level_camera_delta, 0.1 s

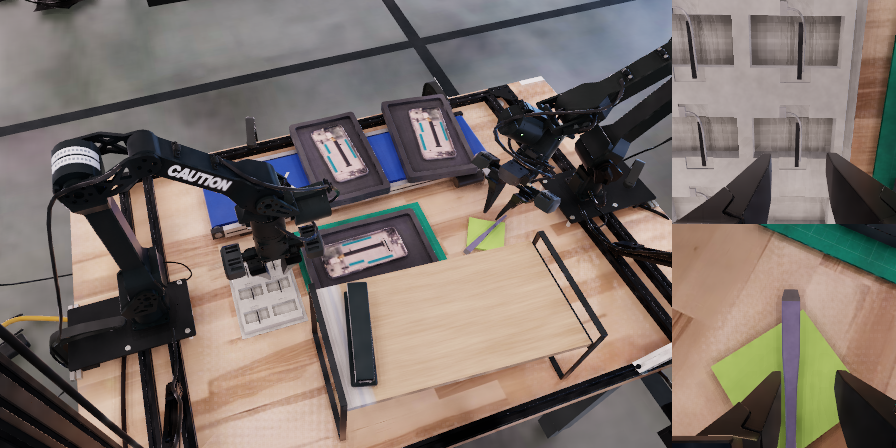R 317 825 649, -44 81 -39, -69 -2 72, 23. L -113 841 515, 0 100 0, 95 0 31, 23. Camera 894, 0 80 60, 100 0 0

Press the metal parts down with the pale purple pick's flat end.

R502500497498498497499 L500500500500500500501
